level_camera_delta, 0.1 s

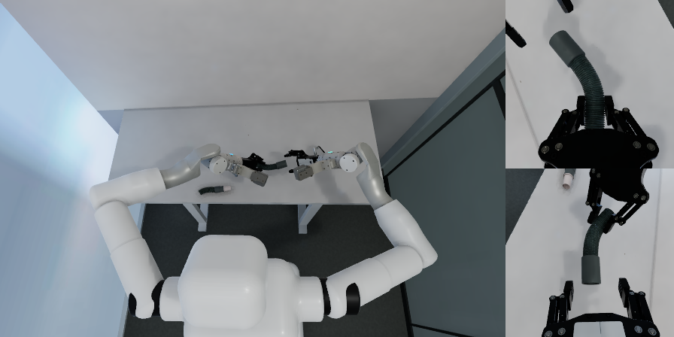R 131 1019 446, -71 66 25, -29 -59 75, 58. L 20 1050 448, 62 74 24, -38 56 -74, 24. Camera 1194, -1 92 39, 100 1 0

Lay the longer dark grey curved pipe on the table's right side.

R491508498500502498500 L500500500500500500486
